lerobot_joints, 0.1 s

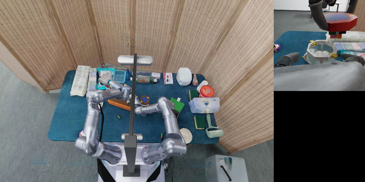R joints 91 -98 16 -76 -9 52 9, 494 134 196, -3 97 -25, 100 3 2, 87, tips -17 78 138, -22 154 133, -28 82 85, -45 82 78, -63 85 72. L joints -109 -72 -5 -74 -72 80 57, 526 187 261, 29 -19 -94, 70 71 7, 73, tips -2 79 136, 12 145 149, 16 84 79, 34 89 74, 51 88 66. Camera -188 -7 1331, 52 -1 -85, 2 -100 3
{"right_j1.pos": 90.9, "right_j2.pos": -98.0, "right_j3.pos": 15.6, "right_j4.pos": -75.7, "right_j5.pos": -9.0, "right_j6.pos": 52.3, "right_j7.pos": 9.2, "right_grip.pos": 83, "right_thumb_x.pos": -16.7, "right_thumb_y.pos": 78.2, "right_thumb_z.pos": 137.8, "right_index_x.pos": -21.6, "right_index_y.pos": 154.0, "right_index_z.pos": 133.1, "right_middle_x.pos": -28.2, "right_middle_y.pos": 81.6, "right_middle_z.pos": 85.4, "right_ring_x.pos": -45.0, "right_ring_y.pos": 82.3, "right_ring_z.pos": 77.6, "right_little_x.pos": -63.1, "right_little_y.pos": 85.0, "right_little_z.pos": 72.5, "left_j1.pos": -109.0, "left_j2.pos": -72.3, "left_j3.pos": -4.9, "left_j4.pos": -73.7, "left_j5.pos": -72.5, "left_j6.pos": 80.0, "left_j7.pos": 57.4, "left_grip.pos": 71, "left_thumb_x.pos": -1.6, "left_thumb_y.pos": 78.9, "left_thumb_z.pos": 135.7, "left_index_x.pos": 11.8, "left_index_y.pos": 145.1, "left_index_z.pos": 149.1, "left_middle_x.pos": 16.2, "left_middle_y.pos": 84.1, "left_middle_z.pos": 79.1, "left_ring_x.pos": 34.1, "left_ring_y.pos": 89.4, "left_ring_z.pos": 73.5, "left_little_x.pos": 51.4, "left_little_y.pos": 87.6, "left_little_z.pos": 66.4}

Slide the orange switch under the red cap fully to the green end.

{"right_j1.pos": 89.8, "right_j2.pos": -92.3, "right_j3.pos": 16.5, "right_j4.pos": -84.8, "right_j5.pos": -9.8, "right_j6.pos": 52.4, "right_j7.pos": 9.5, "right_grip.pos": 90, "right_thumb_x.pos": -16.7, "right_thumb_y.pos": 78.3, "right_thumb_z.pos": 137.7, "right_index_x.pos": -21.6, "right_index_y.pos": 154.0, "right_index_z.pos": 133.1, "right_middle_x.pos": -28.2, "right_middle_y.pos": 81.6, "right_middle_z.pos": 85.3, "right_ring_x.pos": -45.0, "right_ring_y.pos": 82.3, "right_ring_z.pos": 77.6, "right_little_x.pos": -63.1, "right_little_y.pos": 85.0, "right_little_z.pos": 72.5, "left_j1.pos": -105.7, "left_j2.pos": -72.0, "left_j3.pos": -1.9, "left_j4.pos": -75.6, "left_j5.pos": -65.0, "left_j6.pos": 77.3, "left_j7.pos": 51.1, "left_grip.pos": 26, "left_thumb_x.pos": -1.6, "left_thumb_y.pos": 78.7, "left_thumb_z.pos": 135.9, "left_index_x.pos": 11.9, "left_index_y.pos": 144.9, "left_index_z.pos": 149.1, "left_middle_x.pos": 16.2, "left_middle_y.pos": 84.1, "left_middle_z.pos": 79.1, "left_ring_x.pos": 34.1, "left_ring_y.pos": 89.4, "left_ring_z.pos": 73.5, "left_little_x.pos": 51.4, "left_little_y.pos": 87.6, "left_little_z.pos": 66.3}
